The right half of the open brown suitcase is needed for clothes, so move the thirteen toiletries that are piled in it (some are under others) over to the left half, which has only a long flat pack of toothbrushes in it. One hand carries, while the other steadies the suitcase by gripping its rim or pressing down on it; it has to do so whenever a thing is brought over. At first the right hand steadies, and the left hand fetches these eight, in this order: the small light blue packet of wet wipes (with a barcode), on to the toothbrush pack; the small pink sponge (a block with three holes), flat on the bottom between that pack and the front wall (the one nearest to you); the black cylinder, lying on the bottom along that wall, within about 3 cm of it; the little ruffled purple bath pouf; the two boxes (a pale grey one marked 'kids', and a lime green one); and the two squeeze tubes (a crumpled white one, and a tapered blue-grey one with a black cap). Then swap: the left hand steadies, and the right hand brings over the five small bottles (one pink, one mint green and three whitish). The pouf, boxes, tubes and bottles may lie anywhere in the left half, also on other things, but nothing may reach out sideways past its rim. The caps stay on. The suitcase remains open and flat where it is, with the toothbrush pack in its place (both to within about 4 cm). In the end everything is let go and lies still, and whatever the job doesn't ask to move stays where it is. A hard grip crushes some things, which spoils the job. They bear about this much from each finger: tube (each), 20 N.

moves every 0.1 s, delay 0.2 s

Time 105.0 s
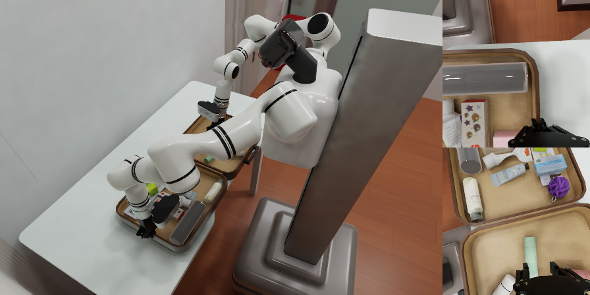C546 R496708456486598486425499566042e539612509 L445716358500600500452499412006e482603335

R498524492
R499518493
R500512494
R500505496499500500470
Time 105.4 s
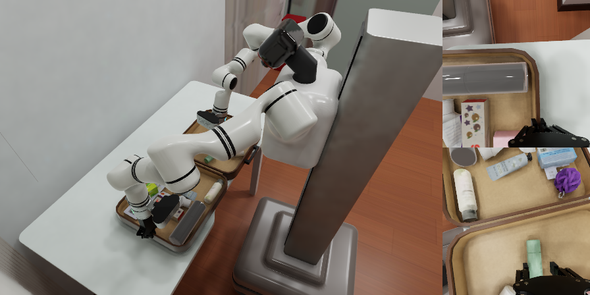C546 R495718454486598485425499566042e539618506 L445716358500600500452499412006e482603335

R501502498499500500470
R501501498499500500480
R501501498499500500487
R500501498499500500487
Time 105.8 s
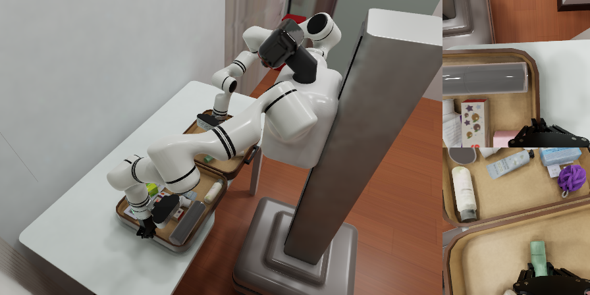C546 R495720453486598485425499566025e539619505 L445716358500600500452499412006e482603335

R500501498499500500487
R501492498
R501483498
R499471500
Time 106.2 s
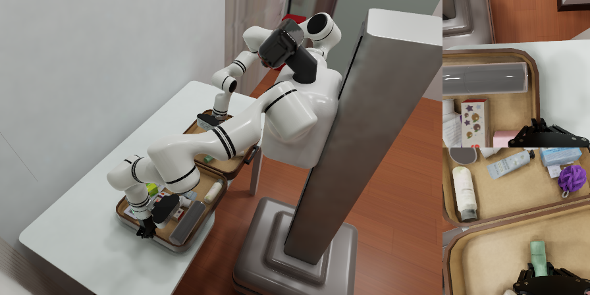C546 R495720453486598485424499566025e539619505 L445716358500600500452499412006e482603335

R498465501
R498478501
R498493501
hold
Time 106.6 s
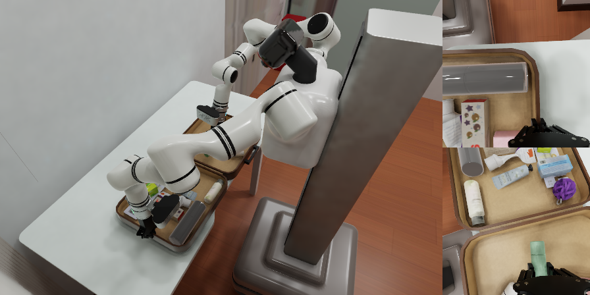C546 R495709452486598484425500566025e538614508 L445716358500600500452499412006e482603335

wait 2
R499491488499497500490
R496483476499493500490
R494484465498491501490
R495490463499493501490
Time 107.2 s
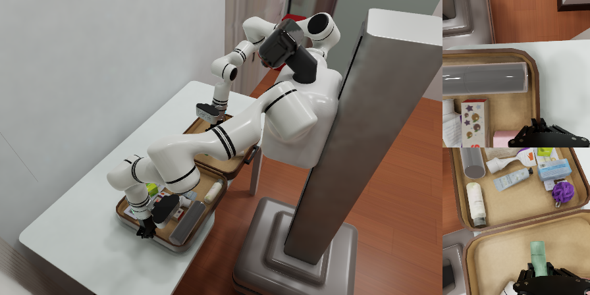C546 R495707452486598484424500565025e537612507 L445716358500600500452499412006e482603335

R496495463499494501490
R495497462498494501490
R495499462499494500490
R496499461499495500490
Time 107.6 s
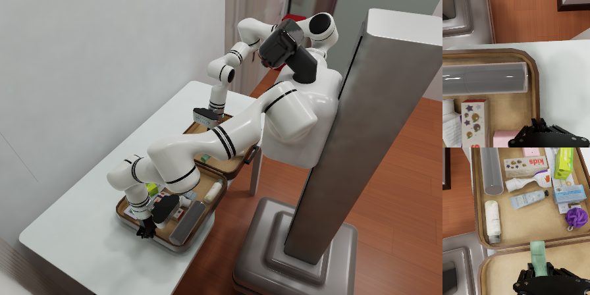C546 R492702437487597481417500556025e530610498 L445716358500600500452499412006e482603335

R497501460498495500490
R497502461498494500490
R496507462498492501490
R497511463498490501490
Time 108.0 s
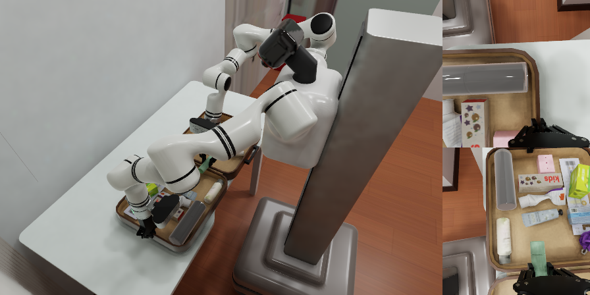C546 R490702424488597479414500551025e526611487 L445716358500600500452499412006e482603335

R500521475499494500490
R502527484
R503530494e503510488
R503527496e503508491
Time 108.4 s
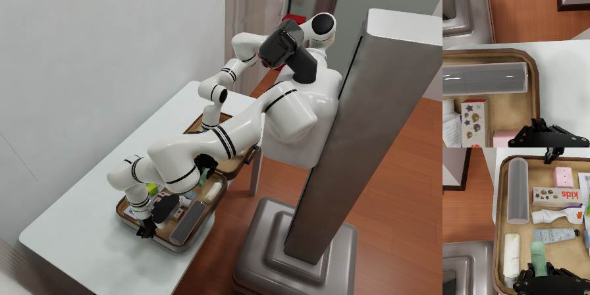C546 R488708413488597477409499542025e525614476 L445716358500600500452499412006e482603335

R501516496
R502509495
R502508497
R502506498499499500514
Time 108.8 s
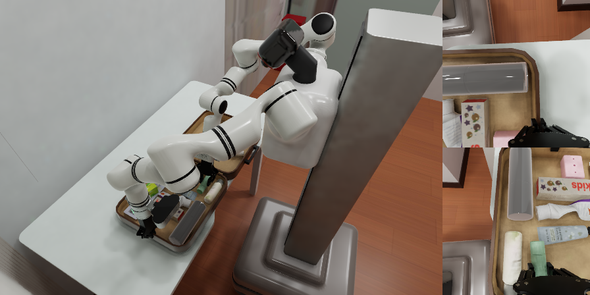C546 R488717412489597477409499542025e526617473 L445716358500600500452499412006e482603335

R502503498499499500510
R501501498499500500507e498497500
R501501498e498496499
R499499499
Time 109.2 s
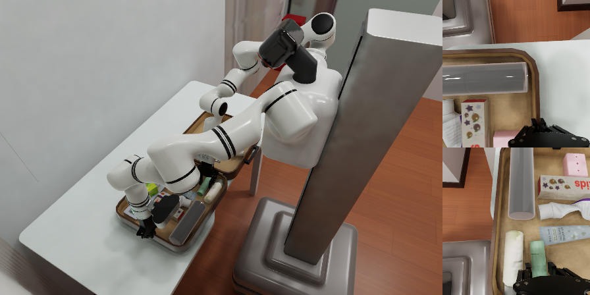C546 R488719412489597476409500542034e527619472 L445716358500600500452499412006e482603335

hold
R500486500
R500473500
R498480500
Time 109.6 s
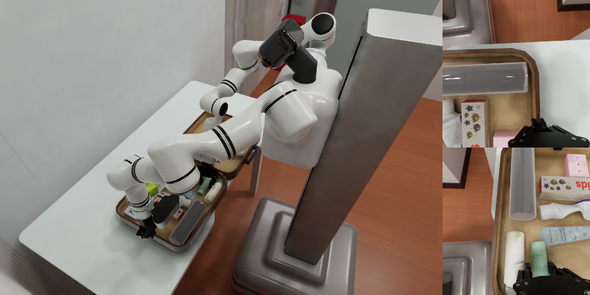C546 R489718411489596476409500542034e526617472 L445716358500600500452499412006e482603335

R498494502
hold
hold
hold
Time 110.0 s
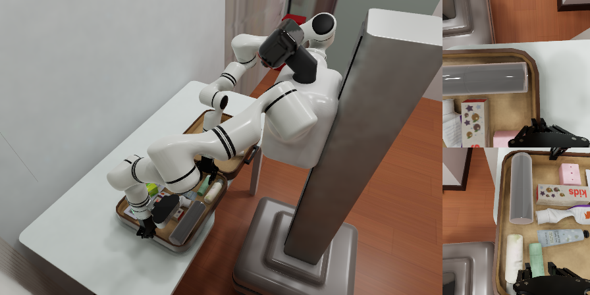C546 R488712411489596476409500542034e525613475 L445716358500600500452499412006e482603335

R507490509501508499500
R512481516501516499500
R513480524501517500500
R515484528501517500500
R518489531502516500500
R519492531502515500500
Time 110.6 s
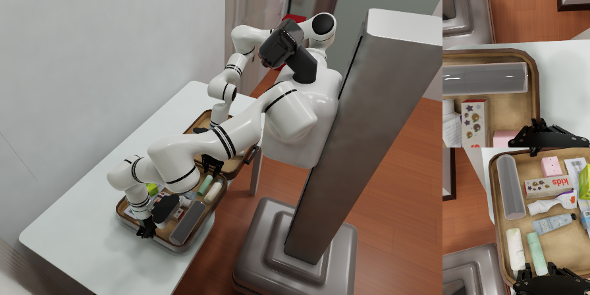C546 R494706417485597479421502561034e524609482 L445716358500600500452499412006e482603335

R520496531501514499505
R521499531501514499505
R521500531501515499505
R522500530501516499500
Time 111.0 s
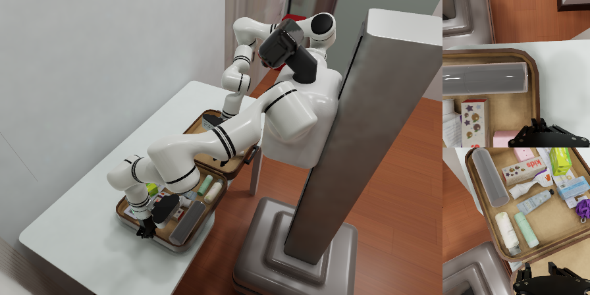C546 R502702429482597484437501578036e527607492 L445716358500600500452499412006e482603335

R522500530501516499500
R523501530501516499500
R513501519501509500500
R512501516501508499500
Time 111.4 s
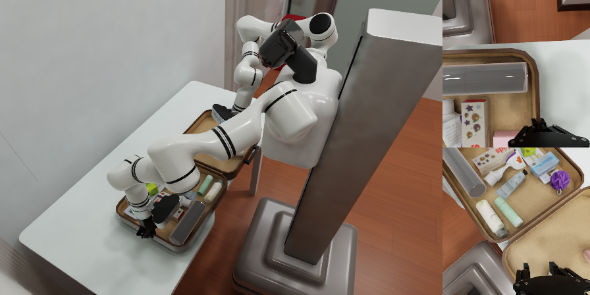C546 R511702440480597489457501590040e531608500 L445716358500600500452499412006e482603335

R514500517500510499500e513512512
R515501519501509499500e515514513
R509501510500506499500
R507500507500505500505
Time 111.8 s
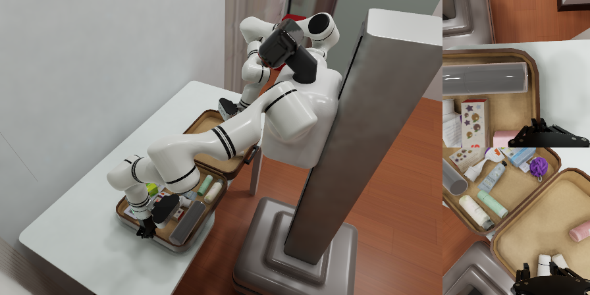C546 R516702448480598493469500595040e535611505 L445716358500600500452499412006e482603335

R507500509500506500505
R509501509500505499500
R507501508500504499500
R506501507500503500500
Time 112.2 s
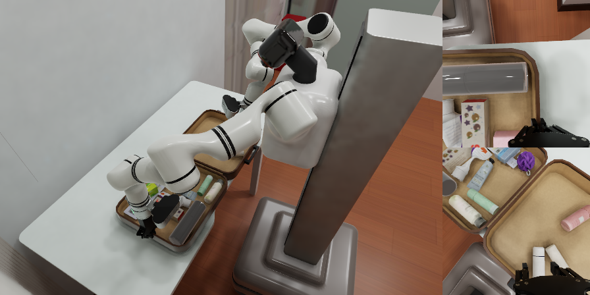C546 R519702451479598495477500597044e538613508 L445716358500600500452499412006e482603335

R505500507501503500500e508509504
R506500507501504499500e509510504
R507501504499504499500
R505501501
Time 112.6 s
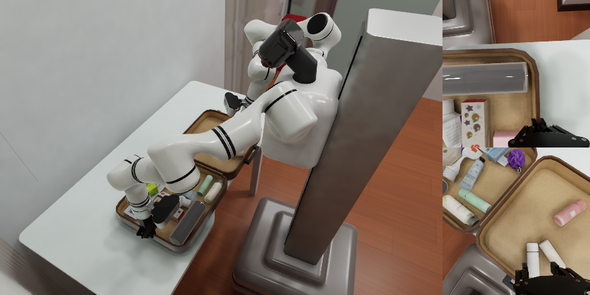C546 R521702455479598497482499598044e540615510 L445716358500600500452499412006e482603335

R502501501
hold
hold
hold
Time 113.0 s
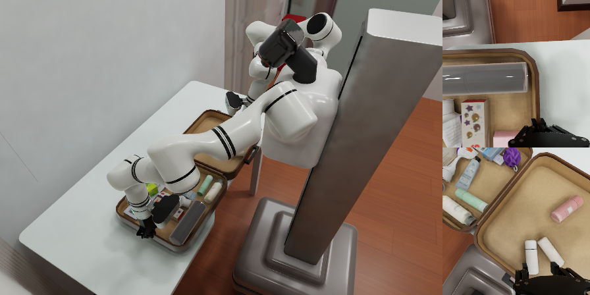C546 R522702455480598497485500599044e542617510 L445716358500600500452499412006e482603335

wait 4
R500511499
R500522499
R500527498
R498527497
R497525497e514524495
R497523496e516525494
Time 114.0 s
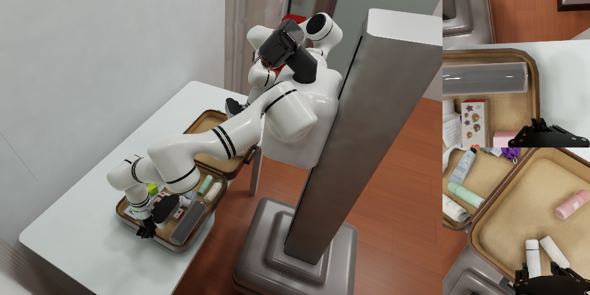C546 R522711456480598497485500599044e545621510 L445716358500600500452499412006e482603335

R499518496
R499512497
R499505498500500500469
R500501498500500500469e505507498
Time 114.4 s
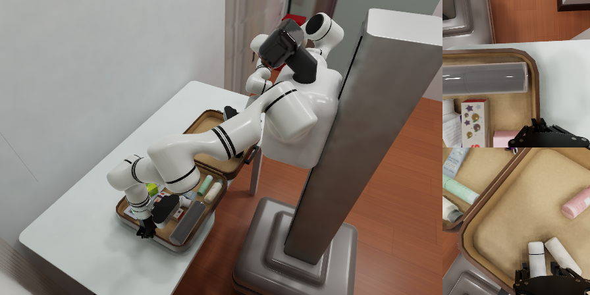C546 R521719455480598497485500599044e549628509 L445716358500600500452499412006e482603335

R501500498500500500480e504506498
R501500499500500500487
R501500499500499500487
R500500499500500500487
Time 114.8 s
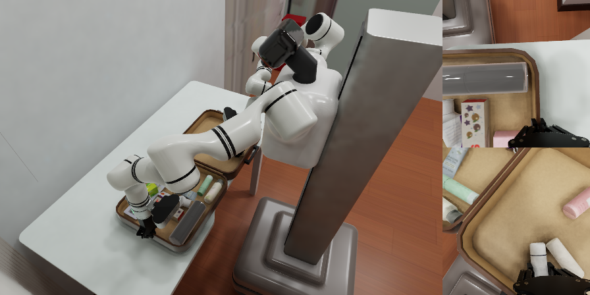C546 R520719455479598497485500599027e550629508 L445716358500600500452499412006e482603335

R500491499
R500482499
R499472500
R499466503e494491503
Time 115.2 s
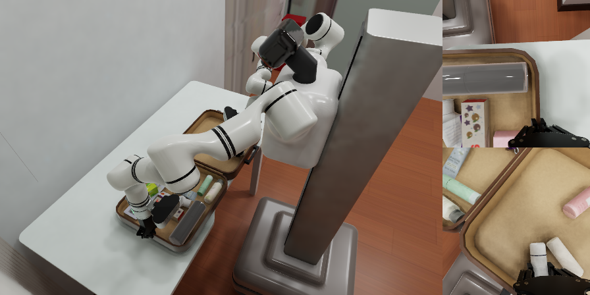C546 R521717454480598497485500599027e550629508 L445716358500600500452499412006e482603335

R498478503e497495502
R500494503
R500500502
hold
